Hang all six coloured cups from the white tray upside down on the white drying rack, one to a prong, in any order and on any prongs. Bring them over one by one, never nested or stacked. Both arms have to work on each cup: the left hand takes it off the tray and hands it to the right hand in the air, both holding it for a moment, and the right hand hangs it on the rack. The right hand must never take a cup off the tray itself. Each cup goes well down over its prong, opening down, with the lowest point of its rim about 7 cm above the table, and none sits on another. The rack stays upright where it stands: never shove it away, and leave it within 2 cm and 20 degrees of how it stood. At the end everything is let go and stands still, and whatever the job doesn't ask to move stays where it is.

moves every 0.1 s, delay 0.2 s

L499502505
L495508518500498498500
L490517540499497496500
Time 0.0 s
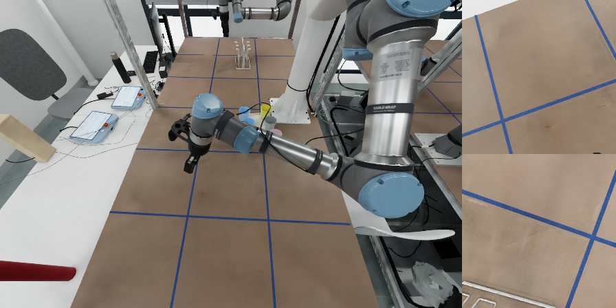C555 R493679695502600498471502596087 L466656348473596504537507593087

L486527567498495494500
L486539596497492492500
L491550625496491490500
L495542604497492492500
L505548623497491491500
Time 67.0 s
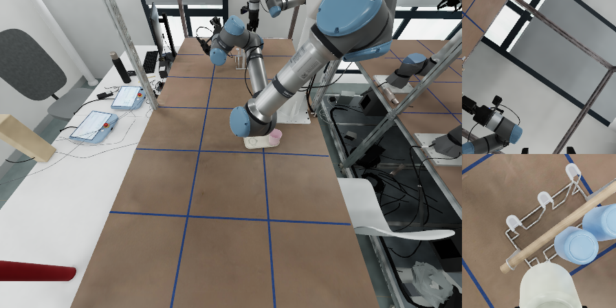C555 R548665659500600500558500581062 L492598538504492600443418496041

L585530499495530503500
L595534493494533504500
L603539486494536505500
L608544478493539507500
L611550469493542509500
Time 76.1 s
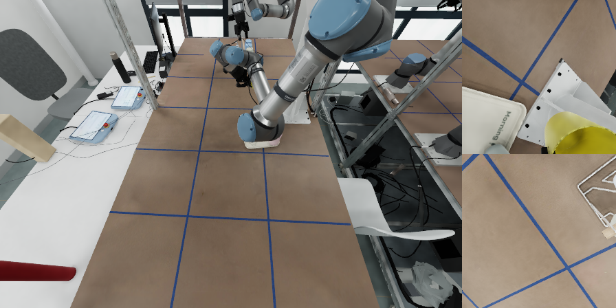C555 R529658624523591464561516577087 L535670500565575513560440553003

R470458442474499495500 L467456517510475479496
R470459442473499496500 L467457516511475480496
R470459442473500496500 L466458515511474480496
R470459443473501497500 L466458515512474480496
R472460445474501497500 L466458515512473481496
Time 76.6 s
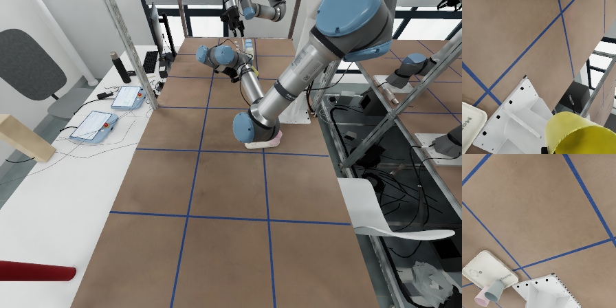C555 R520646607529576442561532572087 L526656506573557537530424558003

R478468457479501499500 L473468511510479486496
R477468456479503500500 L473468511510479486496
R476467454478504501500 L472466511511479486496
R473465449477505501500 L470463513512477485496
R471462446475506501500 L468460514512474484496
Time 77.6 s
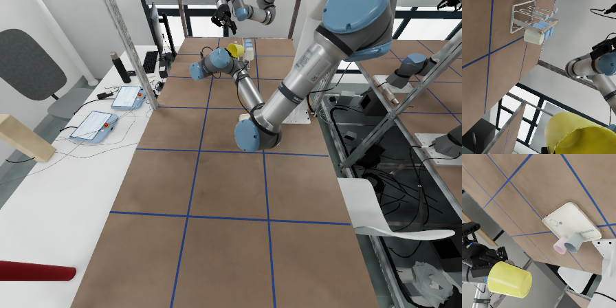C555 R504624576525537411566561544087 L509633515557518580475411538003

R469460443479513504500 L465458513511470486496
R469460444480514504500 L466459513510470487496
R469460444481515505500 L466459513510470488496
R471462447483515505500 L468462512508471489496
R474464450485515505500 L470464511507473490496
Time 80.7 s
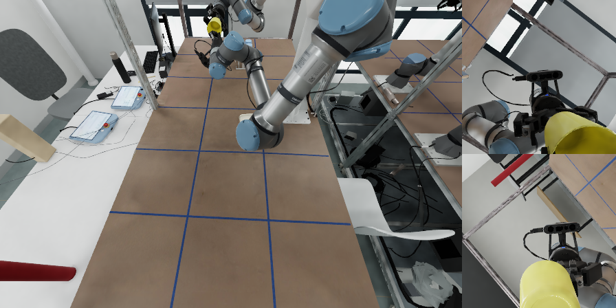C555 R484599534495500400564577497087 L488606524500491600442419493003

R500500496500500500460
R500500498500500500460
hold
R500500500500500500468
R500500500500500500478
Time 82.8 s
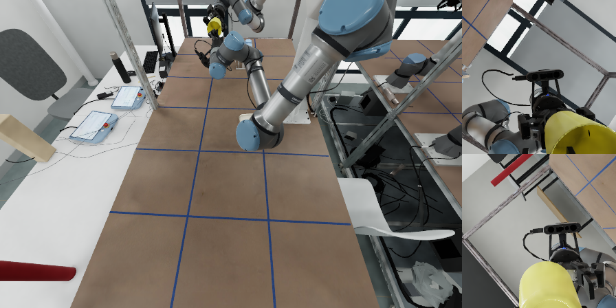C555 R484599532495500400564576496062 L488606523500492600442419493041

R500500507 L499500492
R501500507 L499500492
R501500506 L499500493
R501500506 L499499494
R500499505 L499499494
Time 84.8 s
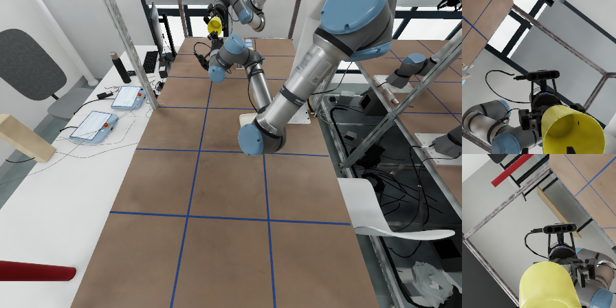C555 R484599536495500400564576496062 L488606517500492600442419493041

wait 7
R501501501
R505504505502498500490
R511510511504495499490
R519518519506492498490
R527526528509488498490
R534535538513485497490
R541544548516483497490
R546552560520481497490
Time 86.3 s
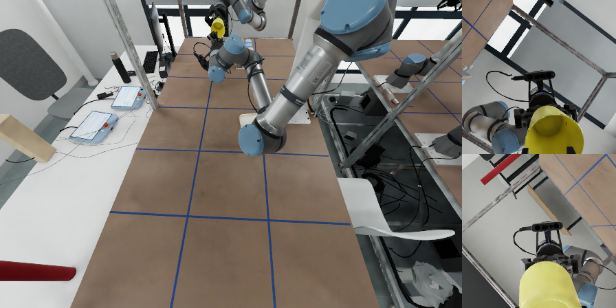C555 R489603541501505400565576504062 L488606517500492600442419493041

R550560572524481497490
R552567584528480498490
R551573596532481499490
R539557577525486500490
R536560586528488501490
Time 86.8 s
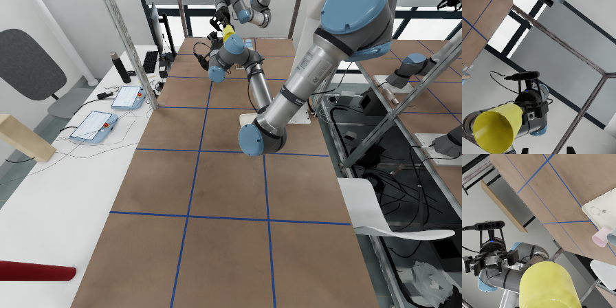C555 R501617557519522404564571529062 L488606517500492600442419493041

R534563596530489503490
R533570611535490504490
R525556591529493504490
R522557600532495505490
R518556608534497507490
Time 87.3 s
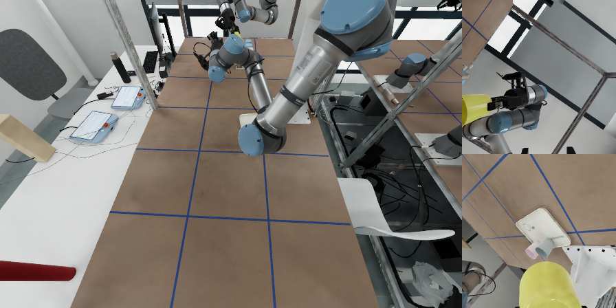C555 R515638587533553422556555561062 L488606517500492600442419493041

R515558622538499509490
R510545598530500508490
R506542603531501510490
R503537606532503512490
R500534614534505514490
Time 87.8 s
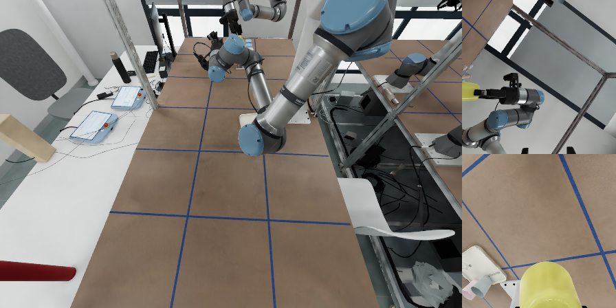C555 R520655619530579446551534579062 L488606517500492600442419493041

R498529618535507515490
R495523614533508516490
R494516606530509516490
R493509594527509515490
R494504579522508514490
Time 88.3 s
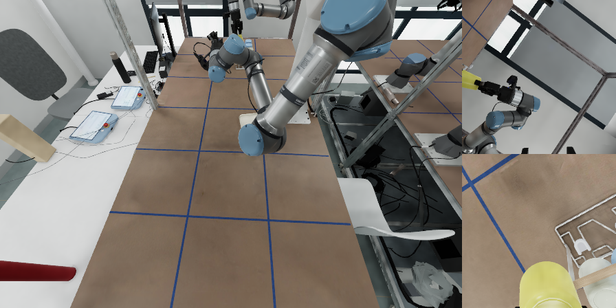C555 R521665653516596476552513585062 L488606517500492600442419493041

R495501563518507512490
R496499545513505509490
R498499528508503506490
R498499516505502503490
R499500508
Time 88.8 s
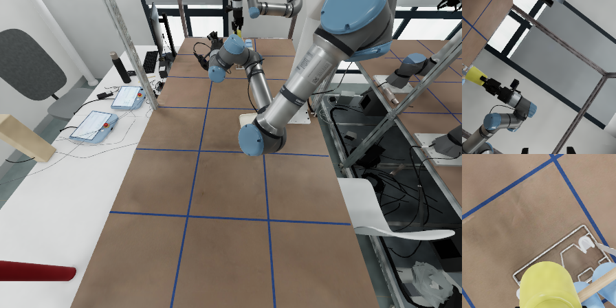C555 R519667675502600497557501582062 L488606517500492600442419493041

R499500504
hold
hold
hold
hold
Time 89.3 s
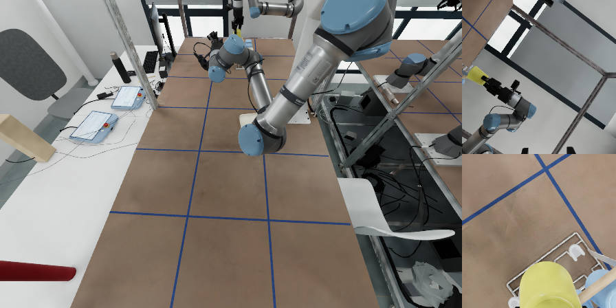C555 R519666678500600500559500581062 L488606517500492600442419493041

L502500500
L509503501500503500500
L519506503499506500500
L533511504498511501500
L547517504497516501500
L561522503496521501500
L575527500495525502500
L587532496494529503500
L597536490493533504500
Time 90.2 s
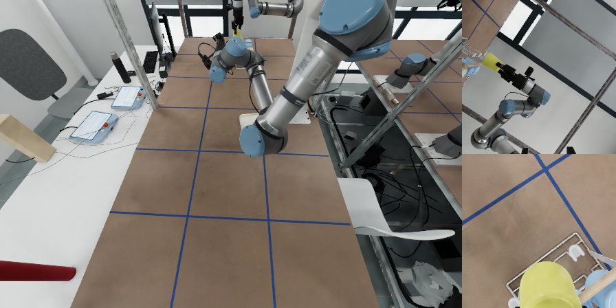C555 R519666679500600500559500581062 L499610519512494599443418502041

L606541482493536506500
L612545474492539507500
L615550464491541510500
L615554454491543512500
L586543461493533510500
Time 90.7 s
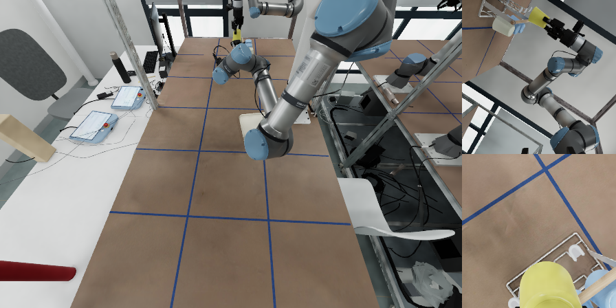C555 R519666679500600500559500581062 L525619516542501591450417524041

L583546454493533512500
L580551447493534514500
L582559437492538518500
L580566428492541521500
L572572422492542524500
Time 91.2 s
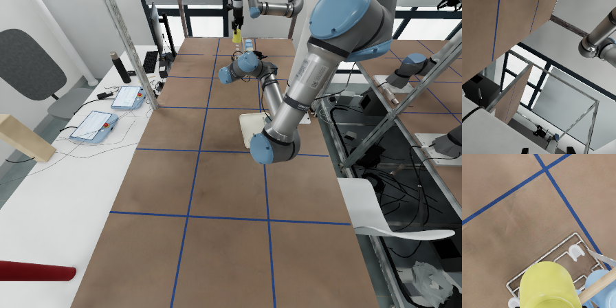C555 R519666678500600500559500581062 L557635502575516564477415547041

L560575420493541527500
L546577421495540530500
L532578425496538532500
L518577431498535534500
L505574439499533536500
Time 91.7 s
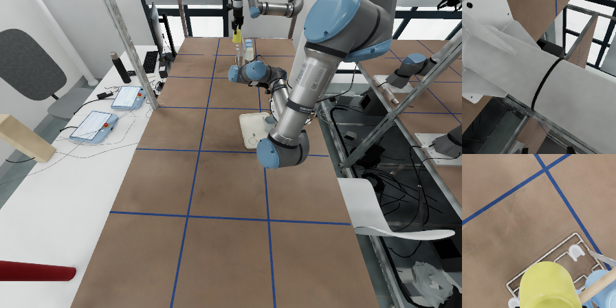C555 R519666678500600500559500581062 L579657479588540526521419555041

L494570448501530536500
L484565458502527537500
L476558468504523537500
L470551478505520536500
L466544487506517535500
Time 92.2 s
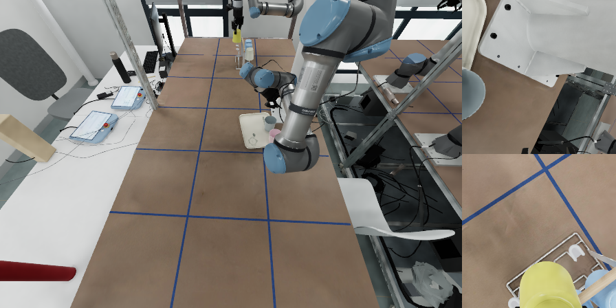C555 R519666678500600500559500581062 L581677462574568499562433542041

L464536495507515533500
L463529501508512531500
L464522505508510529500
L465516508508508527500
L468510509508506524500
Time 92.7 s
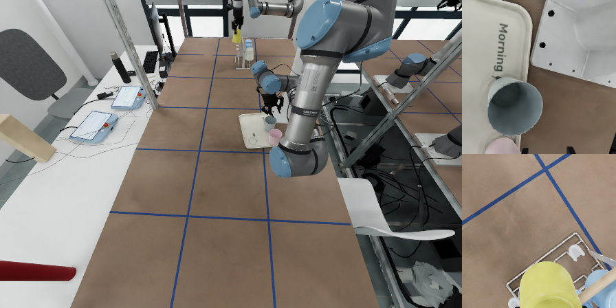C555 R519666678500600500559500581062 L572691457543590492588459523041

L472506510508505521500
L476503510507504517500
L481501508506503513500
L486500506504502509500
L491500504502501506500
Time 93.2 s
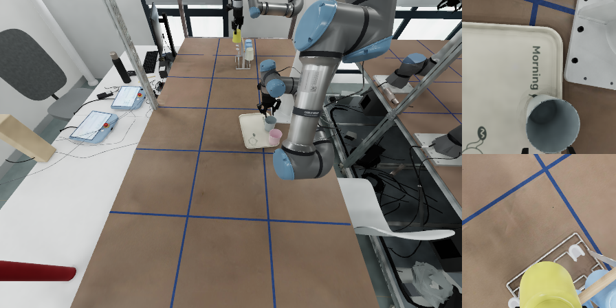C555 R519666678500600500559500581062 L562695460517599499598483513041

L495500502501500504500
L498500501
hold
hold
hold
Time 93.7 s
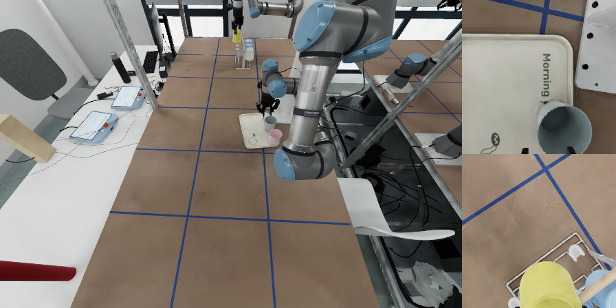C555 R519666678500600500559500581062 L559695461511599501599489512041

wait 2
R501506500 L499504499
R501512500 L499508500
R501518500 L499512500
R501521501 L499515499
R501523501 L499516499
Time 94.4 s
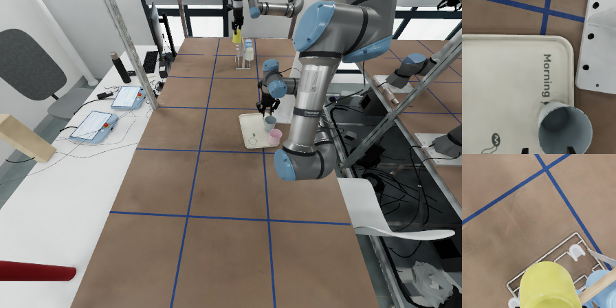C555 R519667678500600500559500581062 L559696461510599501599490512041

R501524501 L500517499
R501525501 L500517500
R501524501 L500517500
R501525501 L500517500
R501525501 L500518500
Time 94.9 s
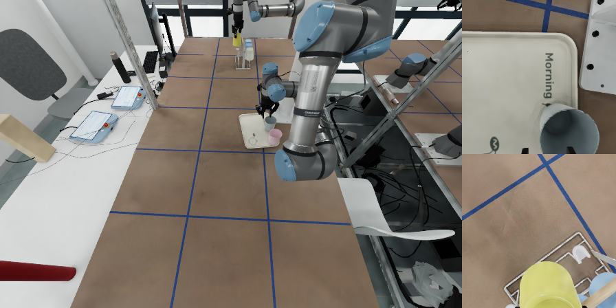C555 R519674678500600500559500581062 L559700461510599501599490512041

R501525501 L499518499
R501524501 L499517499
R501524501 L499517499
R501525501 L500517499
R501525501 L500518499
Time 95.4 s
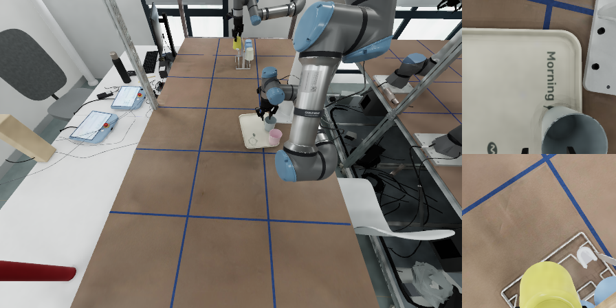C555 R519681678500600500559500581062 L559705461510599501599490512041

R501525501 L500517499
R501524501 L500517500
R501524501 L500516500
R501523501 L500514500
R501521501 L500512499
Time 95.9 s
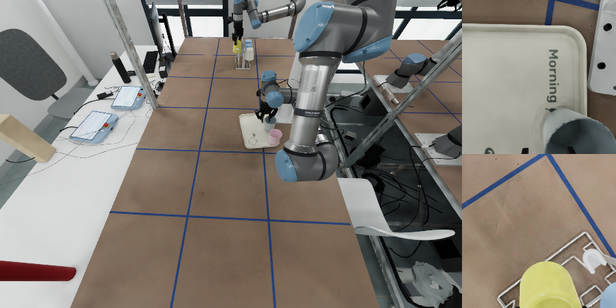C555 R520688678500600500559500581062 L559710461510599501599490512041

R501518501 L500509499500500499460
R501514501 L500507499500500499460
R501510501500500500514 L500505499500500499460
R501508501500500500509 L499503499
R500505501500500500509 L499502499500500500466
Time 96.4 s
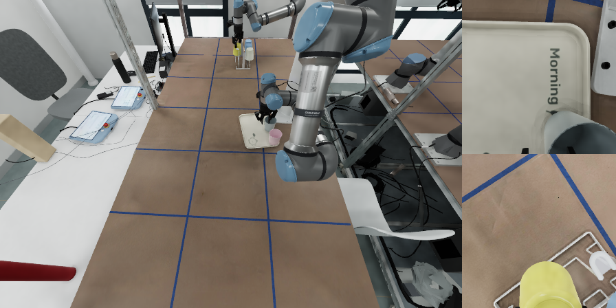C555 R520694678500600500559500581062 L559713461510599502599490512037

R500503501500500500509 L499502499500500500482
R500502501 L499502499
L499502499
R500498500 L499496499
R500495500 L499491499
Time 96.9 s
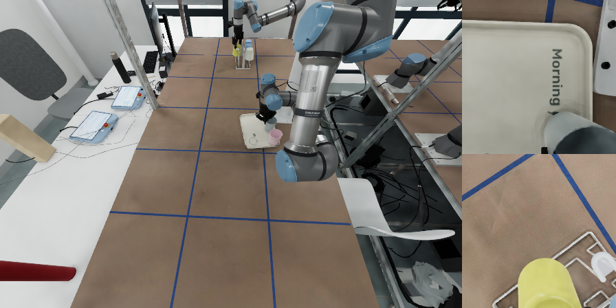C555 R520695678500600500558500581070 L559713461511599502599489512003

R500489500 L499483499
R500483500 L499475500
R500477500 L496467503498499499496
R500473499 L493461507497497497496
R498468494499503502500 L488456512495494492496
